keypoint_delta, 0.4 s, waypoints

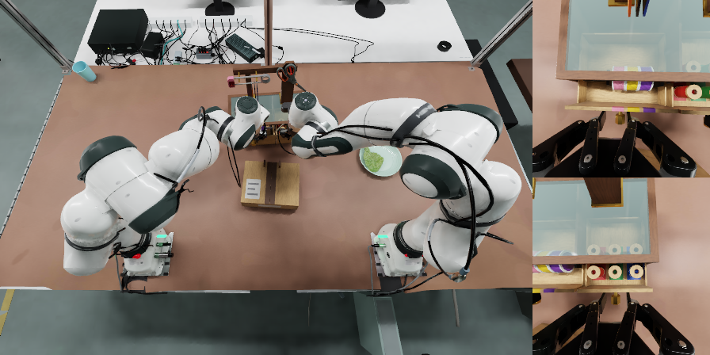R 116 943 573, 0 98 22, 100 -1 6, 44. L -80 951 561, -3 98 21, 100 2 7, 45. Camera 1027, -1 93 37, 100 1 0

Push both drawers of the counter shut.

R496504540499501497499501498 L503496540501499498510502500
